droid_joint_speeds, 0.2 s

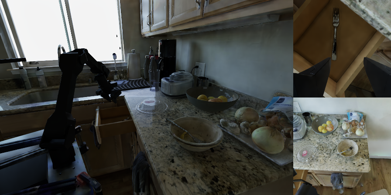R joints 53 128 98 -44 13 31, 326 366 48, 34 8 -94, 34 -94 4, 48. Camera 30 -482 397, 52 78 -36, 82 -57 -3

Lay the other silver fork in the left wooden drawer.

[-0.52, -0.58, -0.28, -0.36, -0.31, -0.52, 0.48]
